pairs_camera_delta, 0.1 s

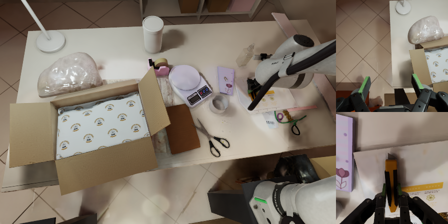R 424 -107 934, -8 39 92, 99 -3 10, 27. L -617 -5 381, -15 -11 98, 98 -12 14, 91. Camera 809, 8 -39 -92

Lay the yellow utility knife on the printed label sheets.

R: grip=+15 | L: grip=+1
